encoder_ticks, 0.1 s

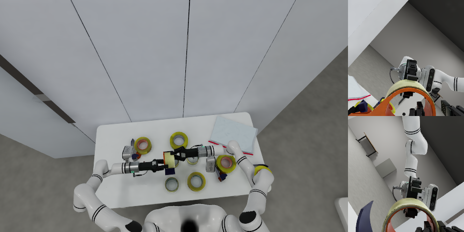R joints 41 92 -118 -60 -27 -68 16, 344 52 364, -2 100 4, 53 -2 85, 10. L joints -39 -62 159 65 -16 83 -91, 297 88 362, 1 -100 -2, -71 -2 70, 29. Camera 59 47 1397, 45 -2 -90, -8 -100 -2
2516,3099,701,1370,1746,1272,2226,10,1605,1342,3860,2789,1864,2991,1012,29

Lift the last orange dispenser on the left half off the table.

2516,3099,701,1370,1746,1272,2226,0,1608,1344,3861,2785,1865,2994,1012,30
